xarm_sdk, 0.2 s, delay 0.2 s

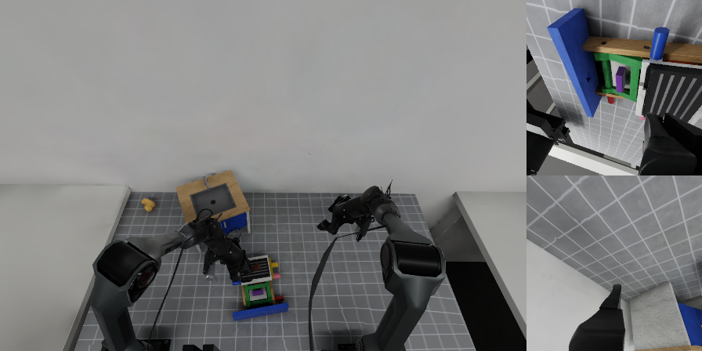R 400 -236 147, 26 44 -86, -84 54 2, 77. L 240 24 102, -16 -53 -84, 97 7 -23, 8. Camera -78 -27 965, 63 1 -78, 1 -100 0
right.set_servo_cartesian([399.9, -235.8, 147.4, 178.6, 31.0, -123.3])
right.set_gripper_position(660)
left.set_servo_cartesian([239.8, 24.3, 102.0, -164.9, 30.0, 101.7])
left.set_gripper_position(67)

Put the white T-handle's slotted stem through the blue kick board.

right.set_servo_cartesian([441.5, -276.0, 139.2, 178.6, 29.6, -127.6])
right.set_gripper_position(664)
left.set_servo_cartesian([239.7, 24.4, 102.1, -164.8, 30.0, 101.7])
left.set_gripper_position(0)
